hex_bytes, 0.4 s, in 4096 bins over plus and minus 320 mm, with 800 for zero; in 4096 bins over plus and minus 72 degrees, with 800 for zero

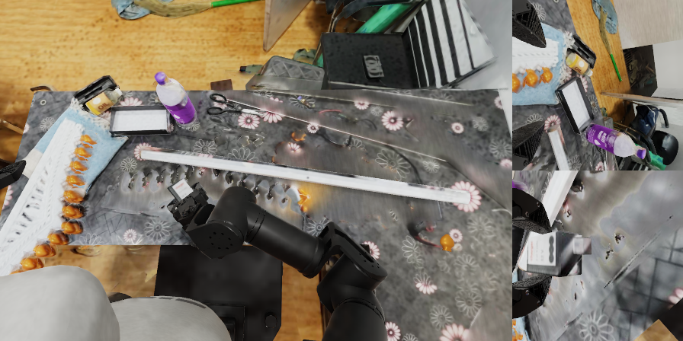R -217 777 139, -39 82 41, -76 -5 -64, 54. L -590 600 213, 37 57 74, 90 -1 -44, 92. Camera 854, 0 96 26, 100 0 0

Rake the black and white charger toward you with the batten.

8128388187F8813791DBB800800800800800800000
